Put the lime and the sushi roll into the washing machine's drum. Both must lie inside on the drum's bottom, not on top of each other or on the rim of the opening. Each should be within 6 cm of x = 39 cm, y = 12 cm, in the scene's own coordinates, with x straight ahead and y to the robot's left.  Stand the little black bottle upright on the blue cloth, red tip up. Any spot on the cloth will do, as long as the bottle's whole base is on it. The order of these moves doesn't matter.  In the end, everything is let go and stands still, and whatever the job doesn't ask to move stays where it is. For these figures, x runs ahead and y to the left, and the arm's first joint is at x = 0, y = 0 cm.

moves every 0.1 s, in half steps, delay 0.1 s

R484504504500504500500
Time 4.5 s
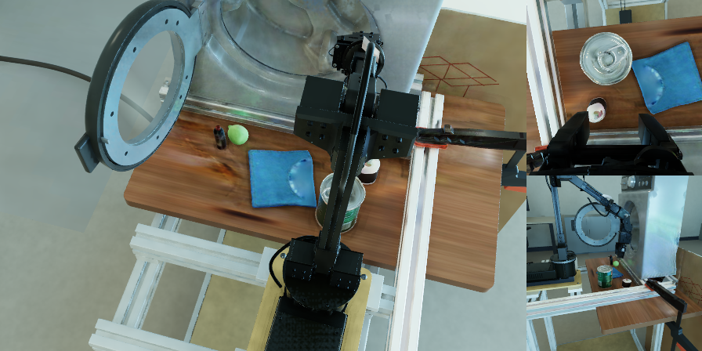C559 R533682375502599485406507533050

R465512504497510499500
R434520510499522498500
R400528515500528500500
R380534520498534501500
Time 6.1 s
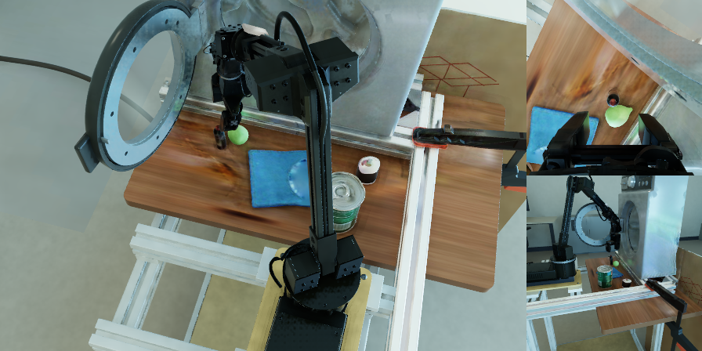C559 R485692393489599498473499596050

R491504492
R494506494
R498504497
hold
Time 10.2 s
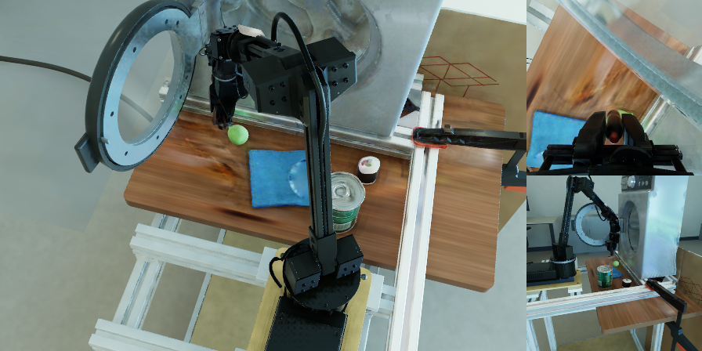C559 R483692392488599497473499596016

R550506463500512500490
R574516451500520500490
R594522459498530501490
R603526467497532502490
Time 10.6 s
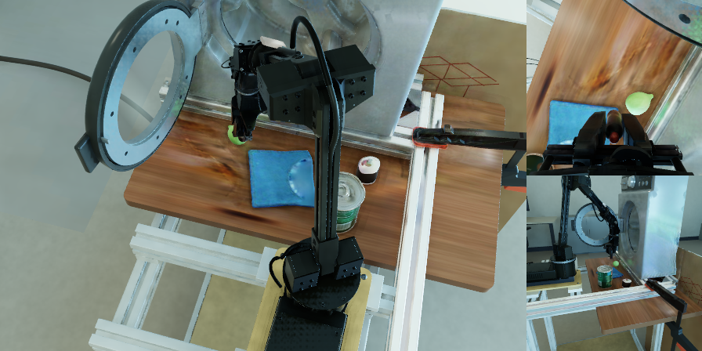C559 R496694385489599499485500599016

R581534477497530502490
R557538484498524501490
R525544488498512501490
R509550488497504502490
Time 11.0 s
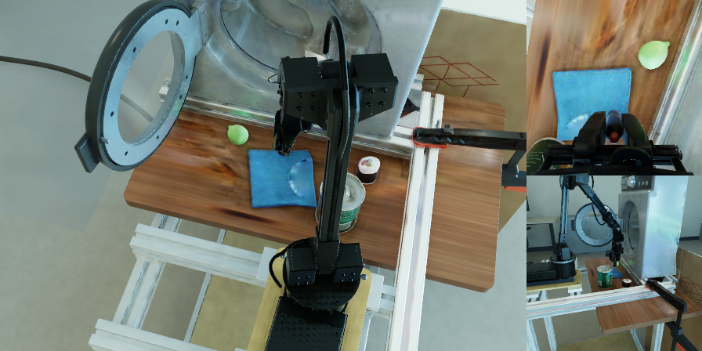C559 R509700383489599502500498600016

R499540489
R500530491
R499518494
R499510494
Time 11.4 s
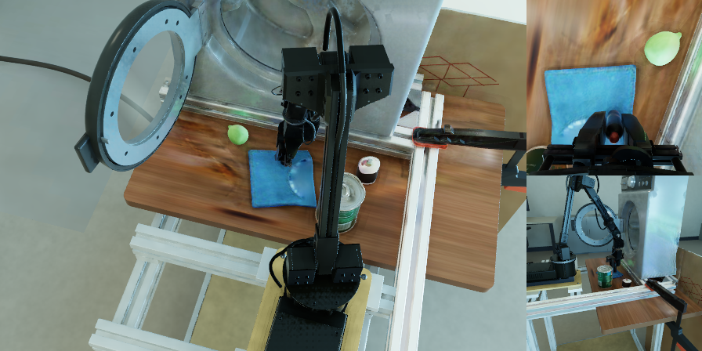C559 R509705383488599501500499600016

R499506494498502501514
R499506494498502501505
R499506494
R500506496
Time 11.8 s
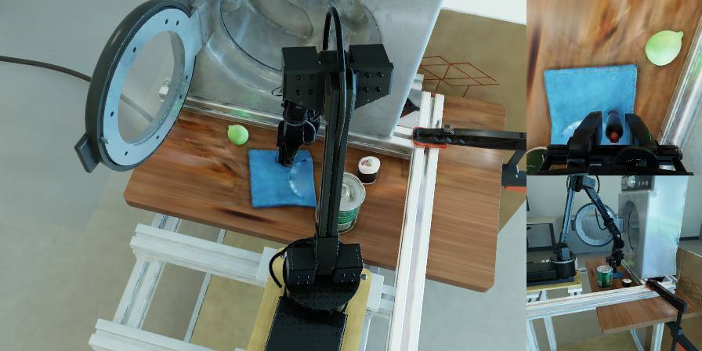C559 R509706383488599501500499600021

R500504496
hold
hold
R499502498500498500529
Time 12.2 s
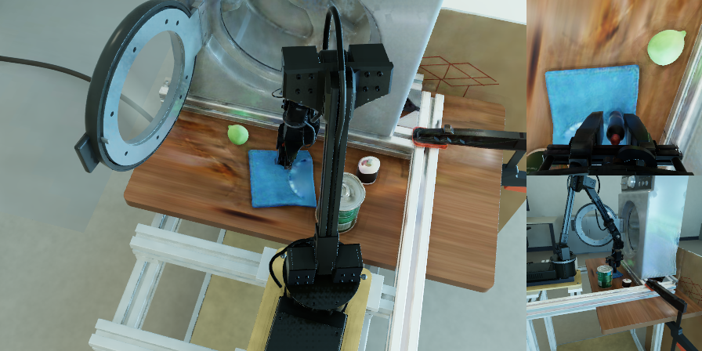C559 R509706382488599500501500600021

R500500500500498500529
R500500500500500500518
hold
hold
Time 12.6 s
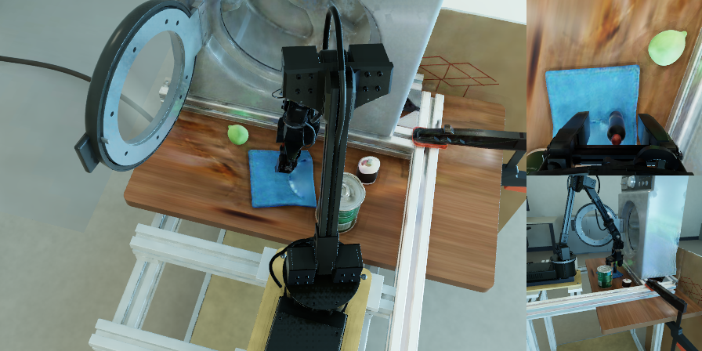C559 R509706382488599500500500600049

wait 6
R499482503
R498466504500498500500
R498444505
R499424510506498499500
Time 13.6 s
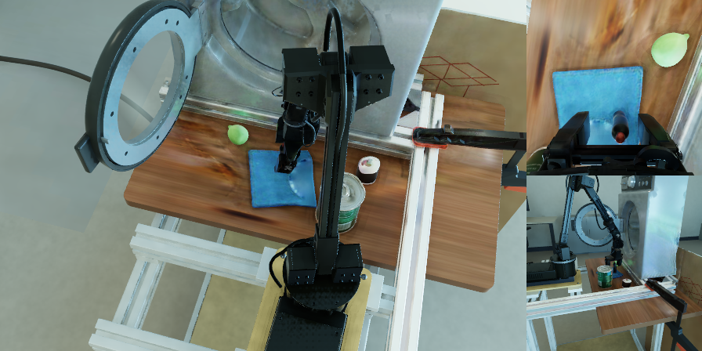C559 R509702380486599496500504600049

R489436504512478489500
R479452503514460480500
R460472495519436473500
R446482494525418467500
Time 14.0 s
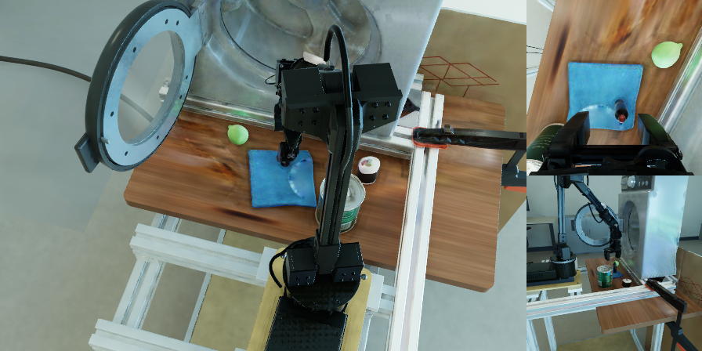C559 R507693380499600502477498597049

R438494508528412468500
R436502520526412469500
R437520543522420469500
R434538558517426470500
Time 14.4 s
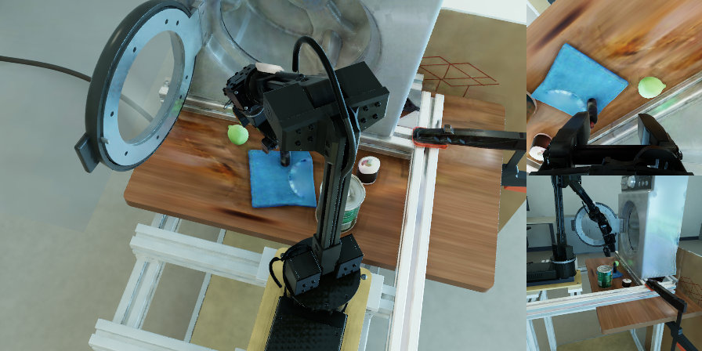C559 R497694384515596524426495567049

R443538550512444477500
R451528535508458486500
R471512518506478494500
R484500509503492498500
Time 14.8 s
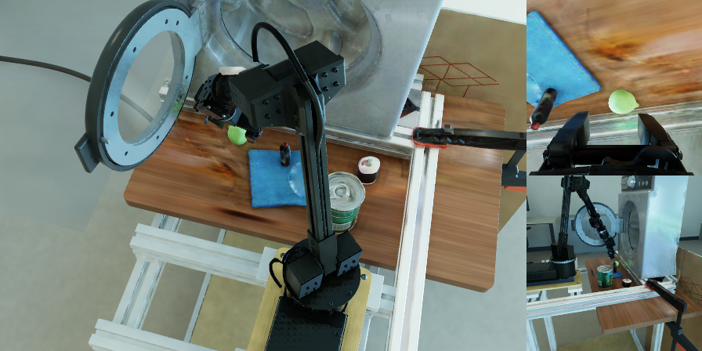C559 R490700392518593534410501543049

R491496505
R491496505
R493496504
R493496504
R494496501
